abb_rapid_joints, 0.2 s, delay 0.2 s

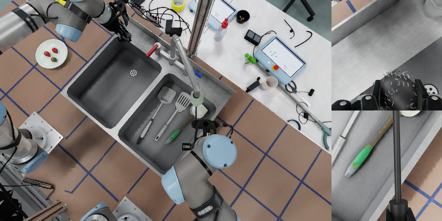R joints 79 -84 91 -97 -90 -47, 549 -343 277, -1 0 -100, 59 -80 0, 17. L joints -85 -119 -75 -61 78 37, 766 251 230, 28 -19 -94, -56 -83 0, 40. Camera 492 -229 976, 13 12 -98, 64 -77 -1
T_ROB_R: MoveAbsJ [79.0,-84.5,91.2,-96.6,-90.0,-47.0], vmax, fine, tool0;
T_ROB_R: g_MoveTo 17.4;
T_ROB_L: MoveAbsJ [-85.1,-119.1,-74.8,-60.9,78.2,36.9], vmax, fine, tool0;
T_ROB_L: g_MoveTo 39.9;

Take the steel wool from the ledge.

T_ROB_R: g_MoveTo 0.0;
T_ROB_L: MoveAbsJ [-89.0,-119.4,-71.3,-67.4,77.3,24.4], vmax, fine, tool0;
T_ROB_L: g_MoveTo 0.0;
